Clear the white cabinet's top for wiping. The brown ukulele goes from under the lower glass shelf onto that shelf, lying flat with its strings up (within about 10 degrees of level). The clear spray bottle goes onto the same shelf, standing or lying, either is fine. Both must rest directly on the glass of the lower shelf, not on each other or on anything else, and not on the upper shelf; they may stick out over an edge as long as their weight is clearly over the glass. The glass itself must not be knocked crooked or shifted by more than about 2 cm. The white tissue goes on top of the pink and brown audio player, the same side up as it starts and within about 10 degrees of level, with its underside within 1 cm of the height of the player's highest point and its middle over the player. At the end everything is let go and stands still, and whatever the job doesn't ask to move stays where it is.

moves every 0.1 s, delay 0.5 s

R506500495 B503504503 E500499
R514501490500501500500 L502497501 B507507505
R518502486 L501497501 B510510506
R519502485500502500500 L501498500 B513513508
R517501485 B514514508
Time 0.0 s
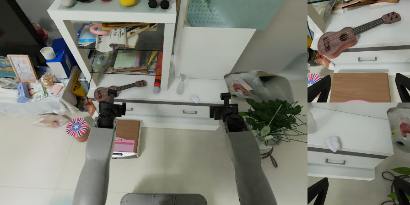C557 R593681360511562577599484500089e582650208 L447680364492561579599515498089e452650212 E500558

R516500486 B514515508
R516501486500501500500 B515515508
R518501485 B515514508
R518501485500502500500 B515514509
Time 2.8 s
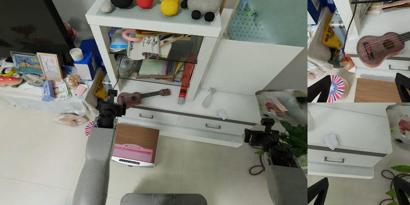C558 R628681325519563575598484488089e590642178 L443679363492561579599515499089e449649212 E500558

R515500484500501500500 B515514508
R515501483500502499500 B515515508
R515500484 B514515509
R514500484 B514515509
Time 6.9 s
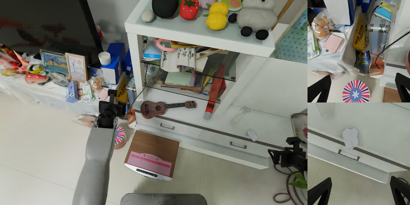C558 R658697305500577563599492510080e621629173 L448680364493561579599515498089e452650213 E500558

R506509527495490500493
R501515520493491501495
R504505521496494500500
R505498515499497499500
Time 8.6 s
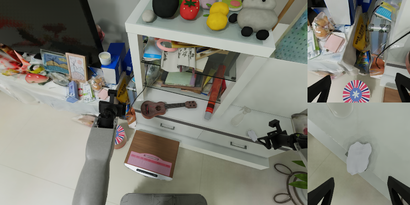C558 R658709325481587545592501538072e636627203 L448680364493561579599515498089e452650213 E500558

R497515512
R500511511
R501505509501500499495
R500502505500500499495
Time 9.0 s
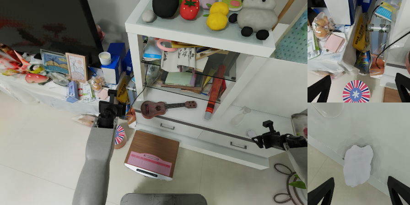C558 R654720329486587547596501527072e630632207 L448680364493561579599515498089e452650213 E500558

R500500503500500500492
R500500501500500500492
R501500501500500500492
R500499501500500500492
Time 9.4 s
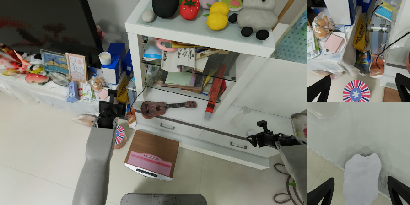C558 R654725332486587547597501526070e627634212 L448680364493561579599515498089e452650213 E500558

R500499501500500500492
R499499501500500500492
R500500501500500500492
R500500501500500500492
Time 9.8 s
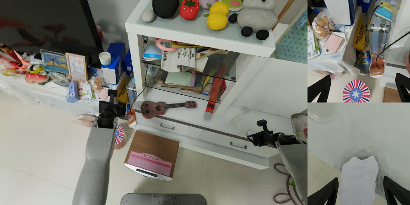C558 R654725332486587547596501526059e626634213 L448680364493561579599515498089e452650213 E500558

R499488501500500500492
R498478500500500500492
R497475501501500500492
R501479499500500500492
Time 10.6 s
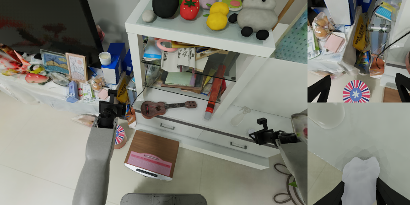C558 R653717334487587547596500527036e628634211 L448680364493561579599515498089e452650213 E500558

R499501499
hold
hold
R490500492500500500490
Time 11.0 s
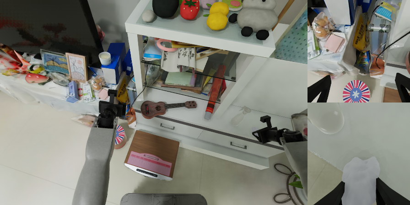C558 R653715334487587547596500527036e629633209 L448680364493561579599515498089e452650213 E500558

R480500485
R463501472500498500490
R452503464499497501490
R444505460499497501490
R443506461499497501490
R439510469500497501490
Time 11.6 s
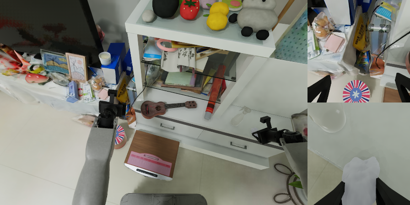C558 R651714332487587548596500526036e628633205 L448680364493561579599515498089e452650213 E500558

R439514476500497500490
R437519485500497500490
R437521491500497500490
R439522498500497500490
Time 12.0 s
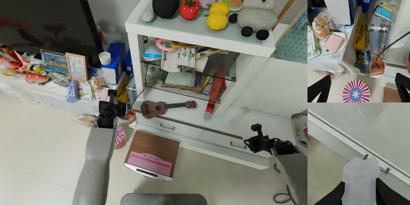C558 R631715318484587547595501530036e622635192 L448680364493561579599515498089e452650213 E500558

R440523502500497500490
R441524506501497500490
R444526507501498500490
R443527508501498501490
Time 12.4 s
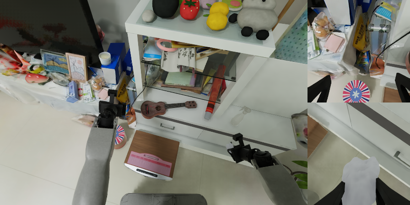C558 R603725310482588545594501535036e610639184 L448680364493561579599515498089e452650213 E500558

R442527510501498500490
R442527511501497500490
R442528511
R443528512500498500490
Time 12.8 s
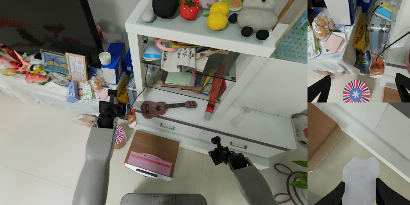C558 R582734310481588544592501539036e600643186 L448680364493561579599515498089e452650213 E500558

R442528512500497500490
R441527512501497500490
R442526513501497500490
R447528511
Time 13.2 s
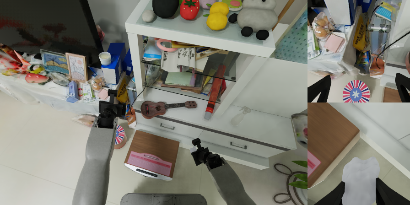C558 R559746313478587543591501542036e586648194 L448680364493561579599515498089e452650213 E500558

R451528511501498500490
R463528510
R473528508
R485526507
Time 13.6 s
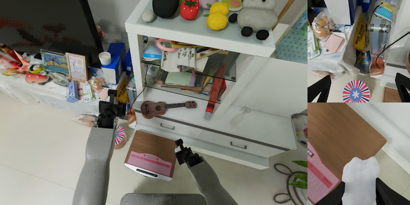C558 R535760316477588542589501546036e571650206 L448680364493561579599515498089e452650213 E500558

R492525506e489495537
R496520507e492494535
R499517508
R502509507500500499531
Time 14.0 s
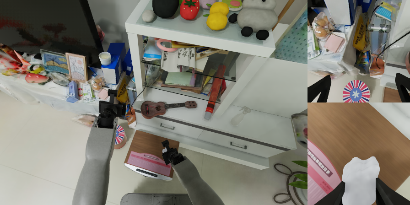C558 R521770318475587543588502547035e561650217 L448680364493561579599515498089e452650213 E500558

R501502506500500500531
R498498506501500500522
R498500501
hold
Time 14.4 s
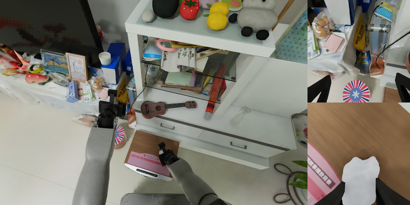C558 R519780318476587542588501548035e556648228 L448680364493561579599515498089e452650213 E500558

hold
hold
hold
R502488497
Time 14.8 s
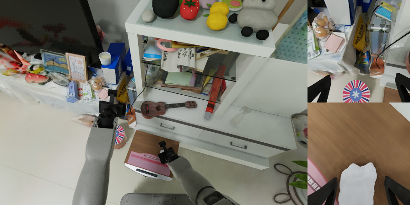C558 R519780320476587543588501548064e555647232 L448680364493561579599515498089e452650213 E500558

R503476493
R513464487502501501500
R526462481502502501500
R543463480505506501500e541504438
R556463483509509501500e541499440
R563465486511511501505
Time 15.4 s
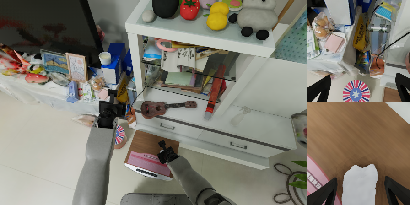C558 R518772322476586544588501547064e559649223 L448680364493561579599515498089e452650213 E500558

R562467486510511502505
R557468484509510502506
R554467486510510502500
R554467488511510502500
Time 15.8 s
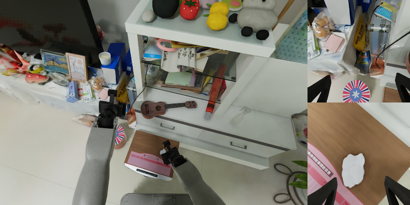C558 R530759317477583551591499541064e569650205 L448680364493561579599515498089e452650213 E500558

R554467488510510503500
R553467490510511503505
R555467492510511502505
R555468496510511501505
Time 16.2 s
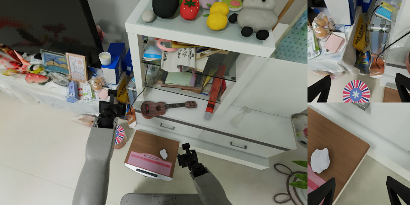C558 R555745313485573566597496526071e580647187 L448680364493561579599515498089e452650213 E500558

R554469499510510501500
R555470505511511501500
R555471510511511501500
R552474521511511501506
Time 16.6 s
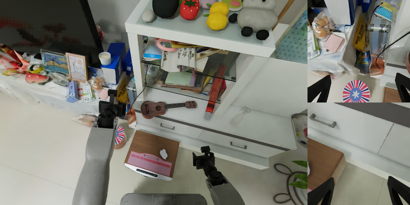C558 R577732310494562579600498509075e585643174 L448680364493561579599515498089e452650213 E500558

R550477529510510501506
R544482540510509500505
R540487546509509499500
R532491542507507499500
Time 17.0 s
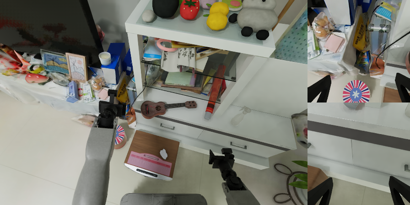C558 R600720312507549587600499493076e588641170 L448680364493561579599515498089e452650213 E500558

R526491537506505499500
R519493526504504499500
R515497517502504500500
R508499507
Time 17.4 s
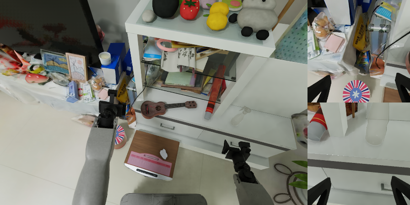C558 R620713324520537591598499479082e589644178 L448680364493561579599515498089e452650213 E500558

R503500503
hold
hold
hold
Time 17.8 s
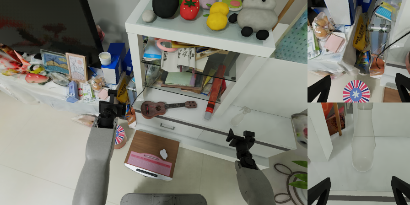C558 R627709336525531592596500473082e589647189 L448680364493561579599515498089e452650213 E500558

R503504511
R506508522
R508509532
R507505537
R509503536
R510504533
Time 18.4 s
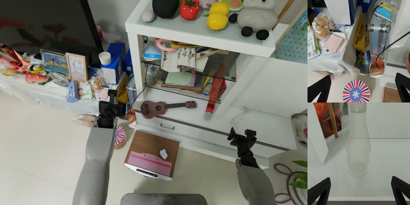C558 R629711337527531591596500472082e589647194 L448680364493561579599515498089e452650213 E500558

R508504527
R505504522
R503502513501499500495
R502501506501499500495
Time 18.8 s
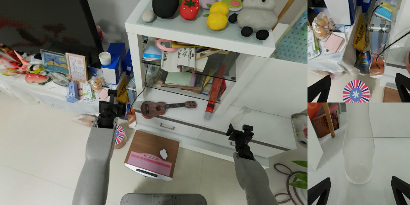C558 R631715349527531591596501472082e590649205 L448680364493561579599515498089e452650213 E500558

R501501502500499499492
R500501501499499499492
R500499500500500500492
R501499500500500500492
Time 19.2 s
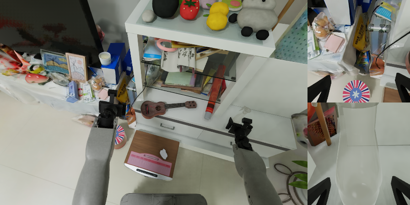C558 R634716358527530591596501472082e591649215 L448680364493561579599515498089e452650213 E500558

R500500500500499500492
R500500501500499500492
R501499501500500500492
R501499500500500500492
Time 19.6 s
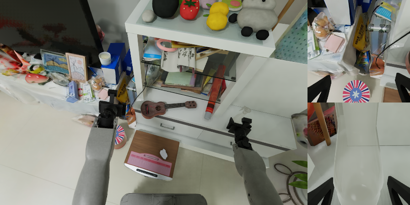C558 R634717357526530592596501472069e591648216 L448680364493561579599515498089e452650213 E500558

R500500500500500500492
R500500500500500500492
R500500500500500500495
R499489496500500500495
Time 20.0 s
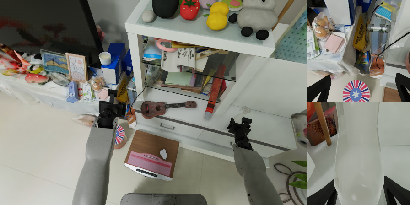C558 R634717358526530592596501473057e591648216 L448680364493561579599515498089e452650213 E500558

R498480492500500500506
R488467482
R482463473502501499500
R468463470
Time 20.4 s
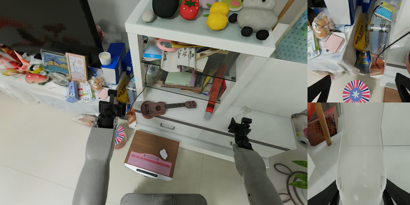C558 R634717358526530592596501473053e591648214 L448680364493561579599515498089e452650213 E500558

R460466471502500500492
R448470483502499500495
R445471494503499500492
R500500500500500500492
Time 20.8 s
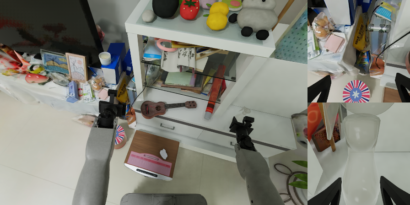C558 R631703353526528592596500472049e590648205 L448680364493561579599515498089e452650213 E500558

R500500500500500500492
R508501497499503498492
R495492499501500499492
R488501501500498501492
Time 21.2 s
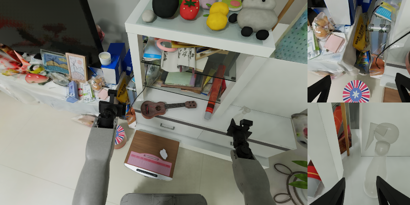C558 R613693345527527593596500472041e586648192 L448680364493561579599515498089e452650213 E500558

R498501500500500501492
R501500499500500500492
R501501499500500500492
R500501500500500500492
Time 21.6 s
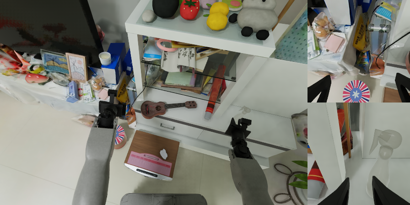C558 R614691346527525593596500472027e584648192 L448680364493561579599515498089e452650213 E500558

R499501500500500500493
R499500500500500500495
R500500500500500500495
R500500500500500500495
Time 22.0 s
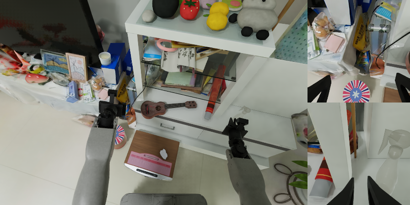C558 R613691346526525593596500473015e583648191 L448680364493561579599515498089e452650213 E500558

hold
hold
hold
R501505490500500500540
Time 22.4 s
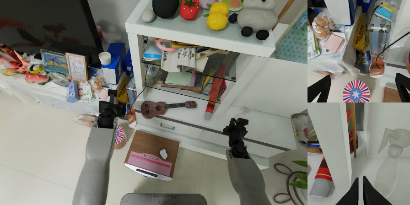C558 R613692346526526593596500472001e583648191 L448680364493561579599515498089e452650213 E500558

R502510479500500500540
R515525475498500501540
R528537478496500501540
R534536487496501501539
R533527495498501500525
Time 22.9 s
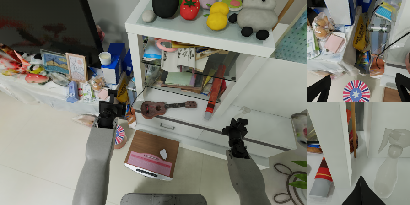C558 R613692345526525593596500473009e583648190 L448680364493561579599515498089e452650213 E500558

R522517501499500500512
R515511503499500501505
R507505502
R503501501
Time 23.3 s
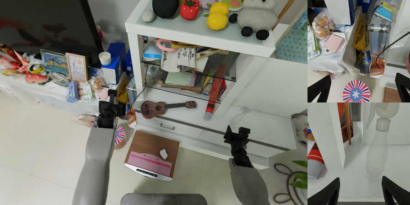C558 R621706335526531592596500472073e585647187 L448680364493561579599515498089e452650213 E500558

hold
hold
hold
hold
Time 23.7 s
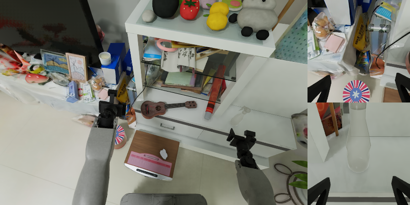C558 R628710336526531591596500473084e589647190 L448680364493561579599515498089e452650213 E500558

R502503509
R504506518
R505506527
R506504531
R506504531
R507505529
R507505526
